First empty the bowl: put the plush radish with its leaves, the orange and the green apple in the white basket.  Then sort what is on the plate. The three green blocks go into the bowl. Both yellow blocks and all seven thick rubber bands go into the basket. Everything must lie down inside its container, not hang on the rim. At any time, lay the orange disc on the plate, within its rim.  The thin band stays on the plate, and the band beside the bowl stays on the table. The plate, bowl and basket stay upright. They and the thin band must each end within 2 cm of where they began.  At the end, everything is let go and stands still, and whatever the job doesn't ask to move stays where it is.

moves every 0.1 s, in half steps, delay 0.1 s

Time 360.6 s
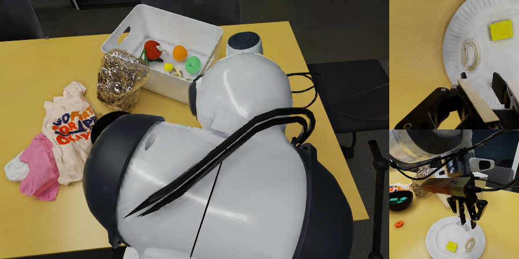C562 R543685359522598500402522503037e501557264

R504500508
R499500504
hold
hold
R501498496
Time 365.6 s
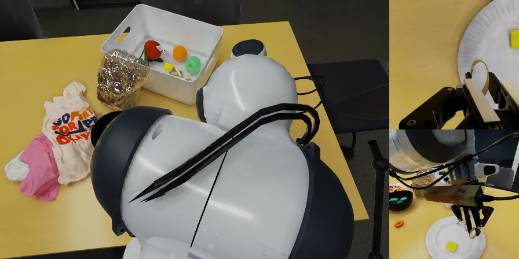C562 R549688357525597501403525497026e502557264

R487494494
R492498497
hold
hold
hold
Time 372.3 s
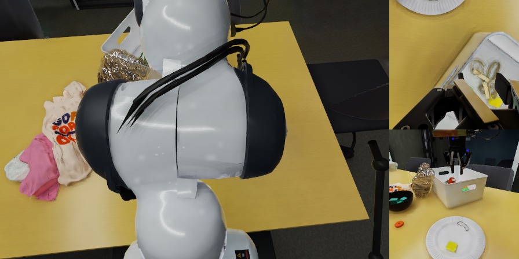C562 R504657394500600499402500481044e495561279

R604550327503494500500
R600558335503492500500
R594566340504492501500
R589572343504492501500
R576586359504492501500
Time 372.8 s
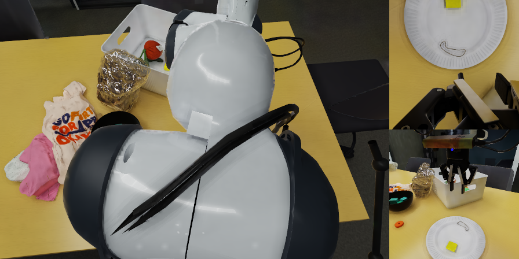C562 R524668367500600498402500481044e499557261

R567598374504492501500
R542592408504494501500
R524582437503494500500
R509550466503494500500
R502526484503494500500
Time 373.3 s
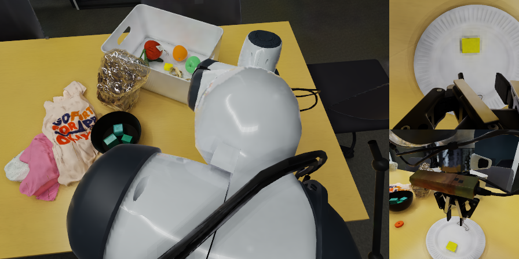C562 R533684351500600499402500481044e500556255

R505510494502494501500
R507504495500494500500
R507502495
R505502497
R505502497
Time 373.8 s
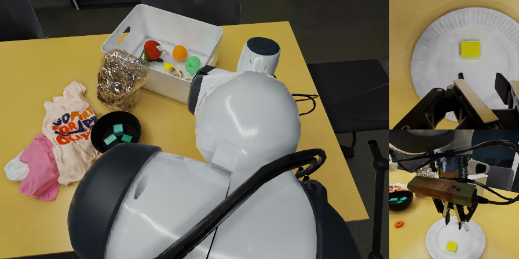C562 R533685350500600499402500479044e500556255

R502502497
hold
hold
R494502501
hold
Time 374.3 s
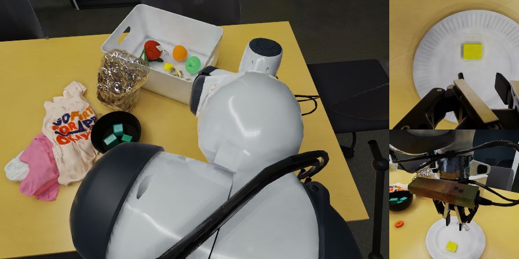C562 R534685350500600499402500478044e501556255

hold
hold
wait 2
R506520487500500500500
R508542473500498500500
R508568468
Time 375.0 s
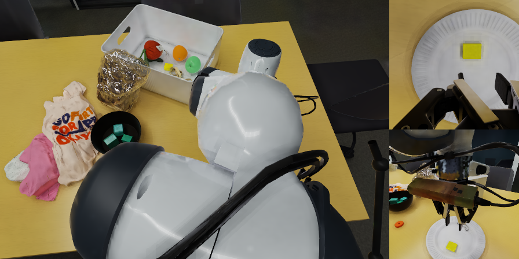C562 R534687349500600500402500478044e501557256

R506584469500494500500
R505580481
R502570491
R500554500
R499544504
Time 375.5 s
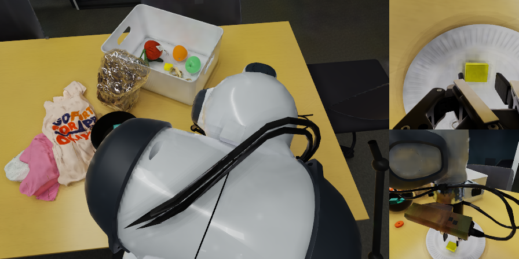C562 R535700345502600499403501475044e502557262

R498534506
R498528506
R496520505
R496512505
R496506505
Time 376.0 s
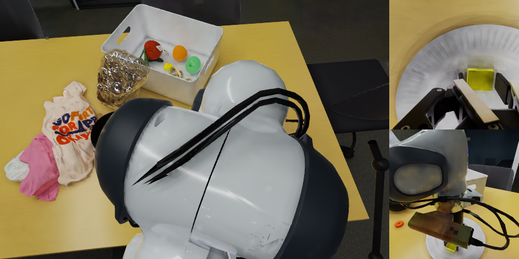C562 R535705345502600499403501475044e502558268

R496502505
R496500505
R499500504
hold
hold
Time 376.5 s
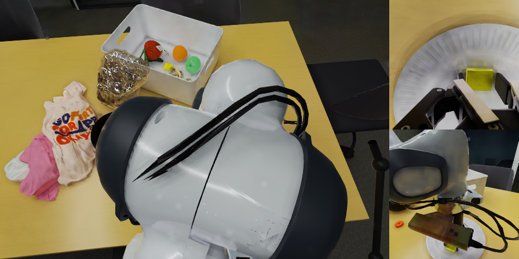C562 R534705345500600500403500475044e502558268

R500500503500502500460
R500500503500500500460
R502500501500500500460
R502500501500500500468
R500484500500500500468
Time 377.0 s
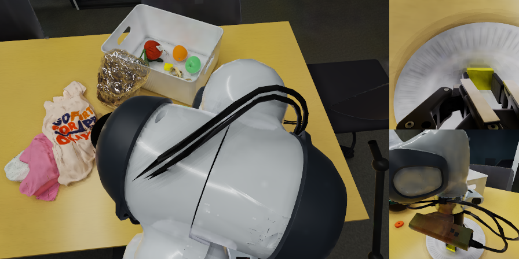C562 R535705345500600500403500476032e502558268

R500468500500500500468
R498442499
R498420493
R497404490
R498398486
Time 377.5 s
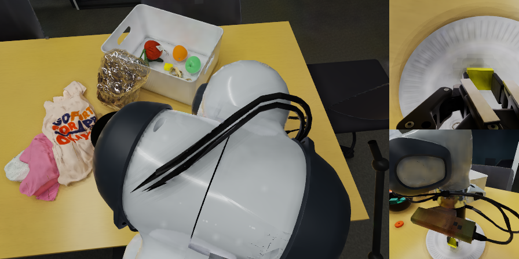C562 R534698348499600500403499474032e502558264

R502422481
R505448478
R506472477498504496490
R507486478495504496490
R507492478495504496490
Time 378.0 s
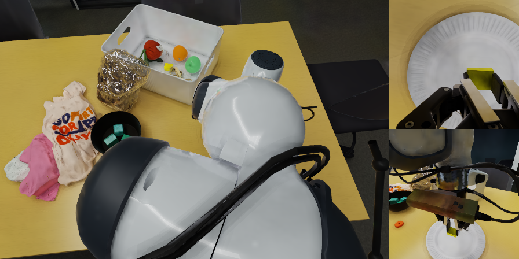C562 R534690348498600501403499474032e501556256

R505492481495504496490
R503492487
R499492492
R495496496
R496498499
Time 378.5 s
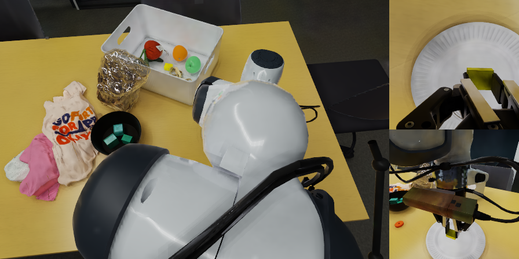C562 R535688345500600499403500476032e501556254

hold
hold
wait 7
R489486517
R476468534500498497490
R452434567
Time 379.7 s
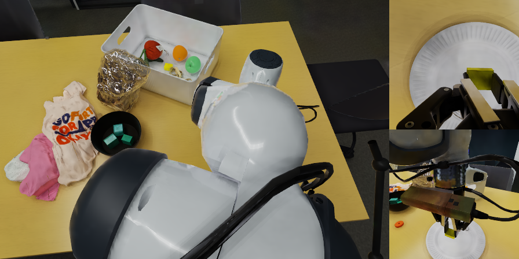C562 R534688346500600499403500476032e500556253

R431406593498496496490
R416384612497494495490
R407376620496492492490
R404378625495492491490
R405388629493492489490
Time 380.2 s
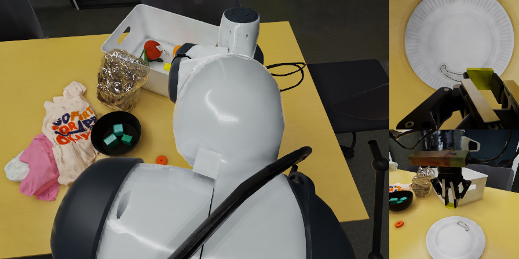C562 R520668363504600499404504472032e498556256

R405406636490490487490
R403422645488490486490
R400456658487488487490
R397484671487488487490
R409538673487490487490
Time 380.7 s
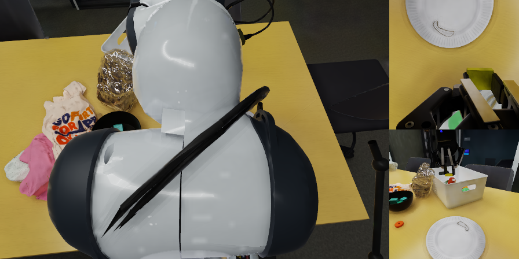C562 R501650385512599496407510465032e494559271

R420584672487490487490
R442634648489492489490
R459666626490492490490
R477680594493494492490
R487682571498494493490
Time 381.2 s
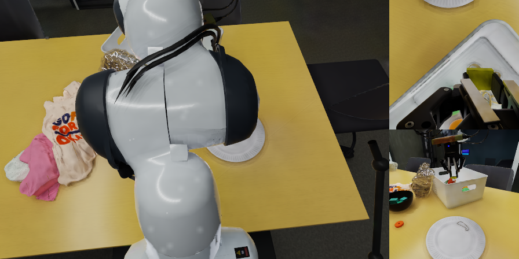C562 R492671407518598490409513460032e489570296

R492652549
R491622534
R490588525
R491568521
R491544518
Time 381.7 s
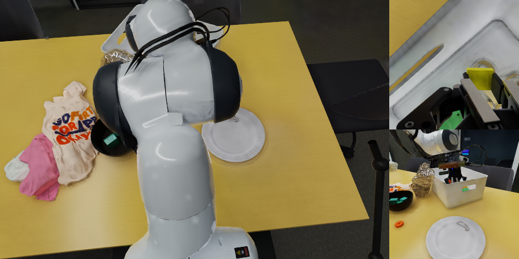C562 R492693411520597489410514459032e487579308

R492528517
R493518515
R493512515
R492512514503500500520
R492512514503500500520
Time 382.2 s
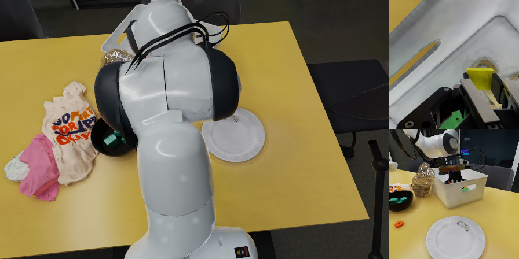C562 R492695411520597489410514459032e487581309

R493512512501498498520
R493510509501498498513
R495508506
R498504503
hold
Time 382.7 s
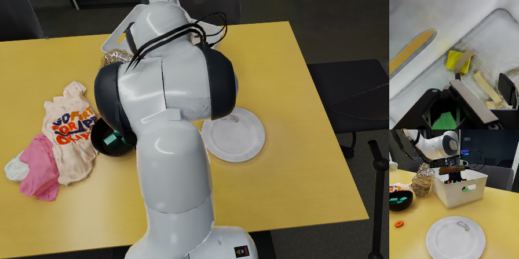C562 R491697413521597491410515458052e486582310

R503496500
R504496498
R502498497
R501498496
R500498497
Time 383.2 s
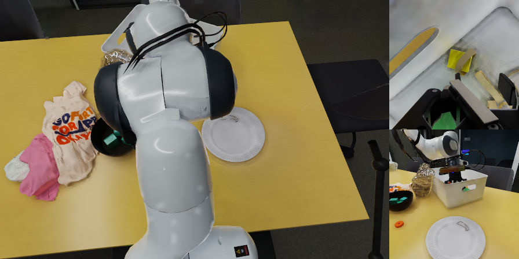C562 R491697413521597491410515458052e486581310

R498498496
R498498496
R498498496
R498470496
R498442496
R497388490
R495342483498500503500
R489314459501498506500
R484306436501496508500
R472336391500494513500
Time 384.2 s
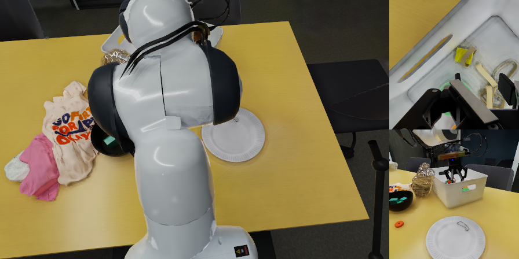C562 R491676413521597492410516460052e487576303

R460372351499494514500
R448436314499494517500
R441482290499494520500
R442524280503494522500
R440548282507496523500
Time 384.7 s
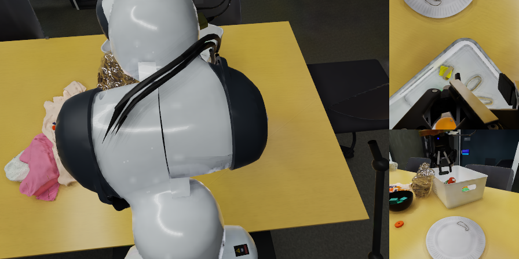C562 R483657388515599493410511457052e490561277

R444564284508496522500
R443570289509498520500
R445578296511500519500
R446582304511500519500
R451596323510502516500
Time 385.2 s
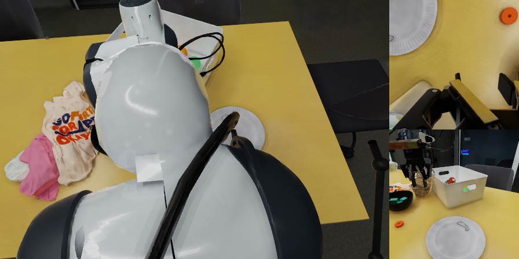C562 R474670353506600495411504455052e494556251

R457610341509502515500
R468602386508502512500
R480590423507502508500
R487554462505504507500
R490524484503504505500
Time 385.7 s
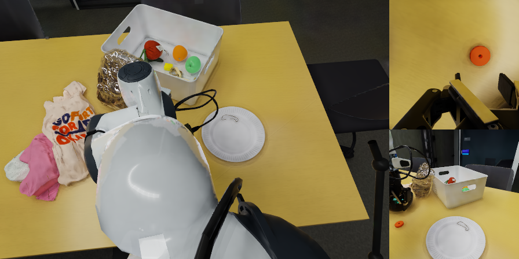C562 R469688333503600498411502454052e497557239

R488506496502504507500
R487500500502504507500
R487500500501504506500
R490500500501504506500
R491500498
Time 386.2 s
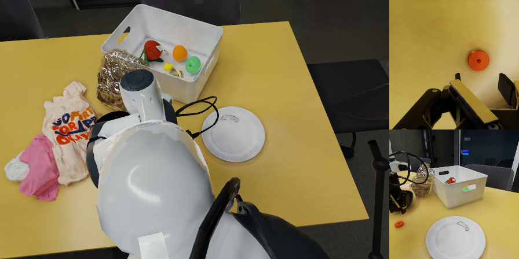C562 R469690332501600499411501455052e497557239

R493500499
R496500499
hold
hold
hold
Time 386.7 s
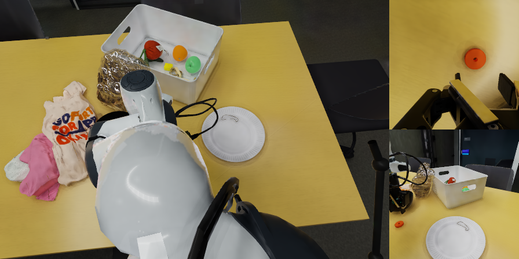C562 R468690332500600499410499456052e497557240

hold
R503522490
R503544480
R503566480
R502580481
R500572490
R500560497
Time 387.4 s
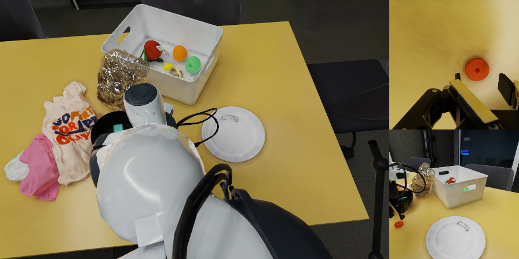C562 R469699329499600501410500456052e496557244

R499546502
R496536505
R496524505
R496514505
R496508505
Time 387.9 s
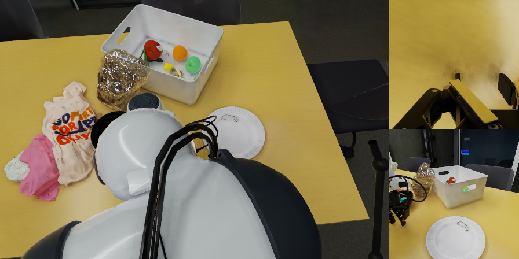C562 R469705329500600500410500456052e493556251

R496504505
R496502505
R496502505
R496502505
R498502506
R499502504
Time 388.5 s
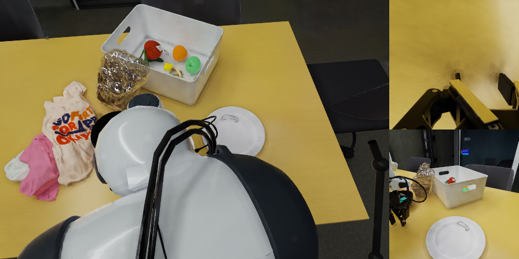C562 R468705329500600500410500456052e493556252

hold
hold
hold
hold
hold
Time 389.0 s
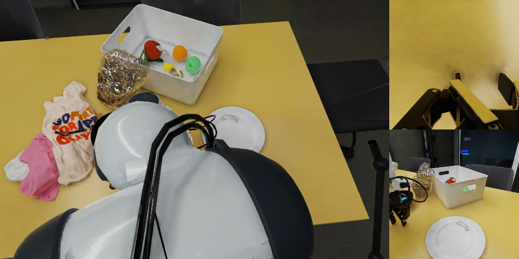C562 R468705329500600499410499456052e493556251

hold
R498472499
R497446498
R467404490501496498500
R439370480503492500500
R399378466503488500500
R374400453504486501500
R392458456504492498500
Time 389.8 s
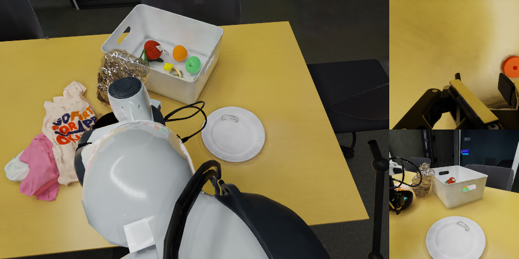C562 R458691328499600499413499450052e496557242

R425506463
R466524478
R489522491498506499500
R500516500498506499500
R500508503500506500500
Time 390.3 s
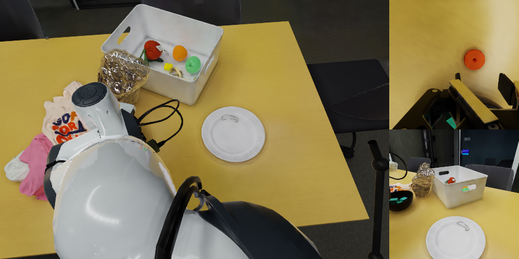C562 R446689323500600499416499446052e496557239

R499504504501506498500
R501502506503506500500
R501502506
hold
hold
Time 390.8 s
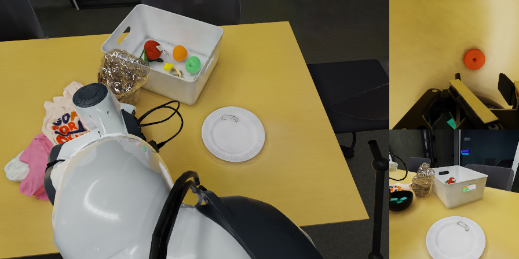C562 R446689323499600499415499447052e496557239

hold
hold
hold
hold
hold
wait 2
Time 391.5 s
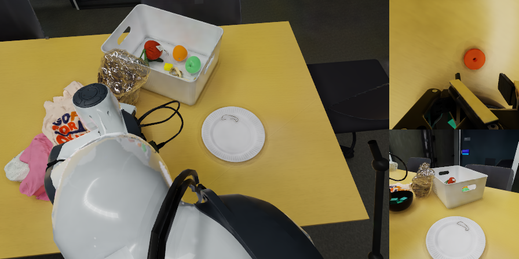C562 R446690323500600500414499448052e496557240

R505522491
R505546481
R505568478
R503580480
R500572484
